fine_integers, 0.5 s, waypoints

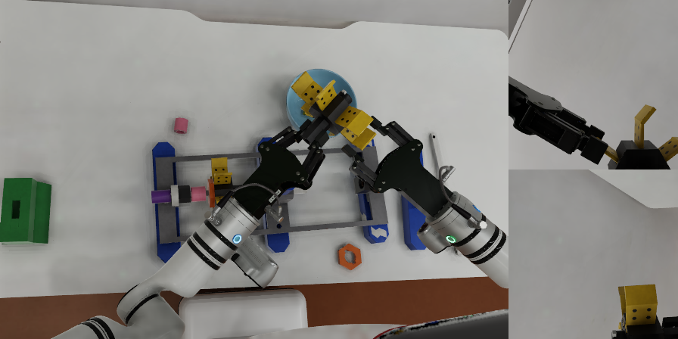R 323 -58 342, 69 72 -1, -70 67 -24, 46. L 332 13 330, 70 -68 22, 69 54 -49, 22. Camera 153 197 892, 23 -17 -96, -5 -98 17
32312,-5838,34159,-7989,13801,4429,4557,33202,1286,33049,1792,14189,-10825,2192

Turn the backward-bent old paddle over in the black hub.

32983,-5078,34171,-8005,13794,4441,4581,33203,1286,33049,1785,14182,-10822,0
